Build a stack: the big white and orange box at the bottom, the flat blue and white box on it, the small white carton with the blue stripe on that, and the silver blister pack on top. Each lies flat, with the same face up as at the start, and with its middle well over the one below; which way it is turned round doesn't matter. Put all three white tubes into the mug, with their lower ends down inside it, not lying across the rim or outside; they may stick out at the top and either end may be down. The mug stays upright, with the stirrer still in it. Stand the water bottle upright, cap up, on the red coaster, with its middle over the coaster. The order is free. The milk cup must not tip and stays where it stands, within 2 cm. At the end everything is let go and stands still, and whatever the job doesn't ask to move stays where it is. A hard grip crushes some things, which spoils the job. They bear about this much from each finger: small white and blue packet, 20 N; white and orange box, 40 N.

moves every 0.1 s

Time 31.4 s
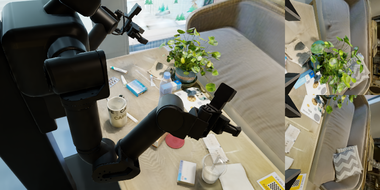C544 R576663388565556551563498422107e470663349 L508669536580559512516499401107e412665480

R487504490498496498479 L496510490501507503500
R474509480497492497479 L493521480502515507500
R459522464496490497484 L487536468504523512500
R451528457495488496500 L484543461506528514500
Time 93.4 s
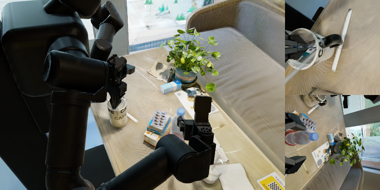C544 R543662388505549587600500494061e463639306 L467699435489598482588501452003e451629518

L499505501
L499503501
hold
hold
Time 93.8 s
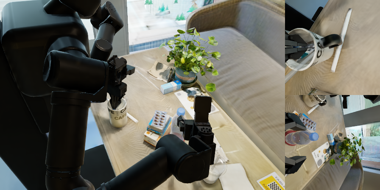C544 R543662388505549587600500494061e463639306 L467700436489598482588501452003e451629518

hold
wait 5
L501482502
L502465504
L505449504500501498540
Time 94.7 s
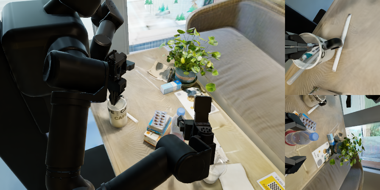C544 R543662388505549587600500494061e463639306 L467691437488598483588502452008e452626519

L504444505501502497540
L504452503501502497536
L503463502501503497517
L502480500501502498507
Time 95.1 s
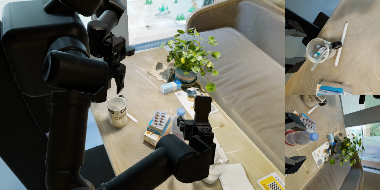C544 R543662388505549587600500494061e463639306 L467675439490598485586501450049e457618520

L502492499
L500498499
hold
hold
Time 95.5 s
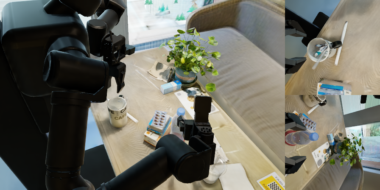C544 R543662388505549587600500494061e463639306 L468674439491598485586501449049e458617520

hold
hold
hold
hold
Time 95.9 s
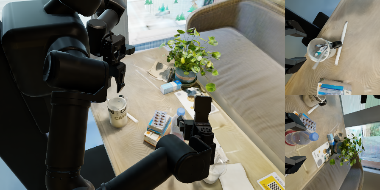C544 R543662388505549587600500494061e463639306 L468674438491598485586501449049e458617520

hold
hold
hold
hold
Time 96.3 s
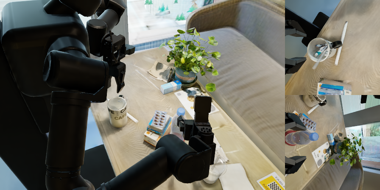C544 R543662388505549587600500494061e463639306 L468674438491598485586501449049e458617520

hold
hold
hold
hold
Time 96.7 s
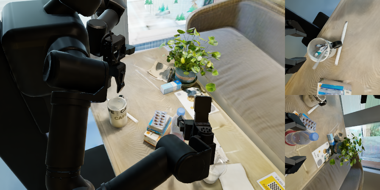C544 R543662388505549587600500494061e463639306 L468674438491598485586501449049e458617520

done
